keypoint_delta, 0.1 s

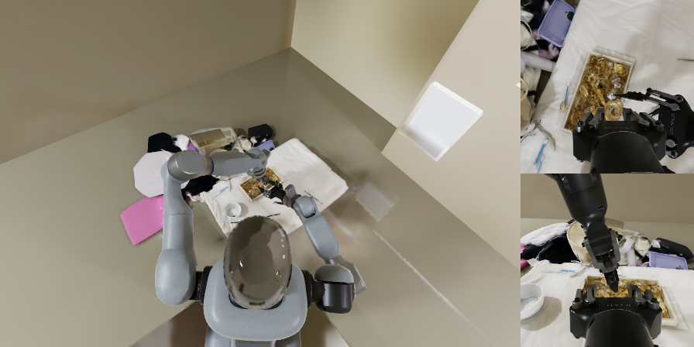R 41 1213 736, -62 42 66, 73 0 69, 57. L 40 1204 739, 15 96 22, 82 0 -57, 33. Camera 1297, 2 83 55, 100 -2 0

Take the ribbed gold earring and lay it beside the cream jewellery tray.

R499500501506500507493500495 L500500500495500504506500496
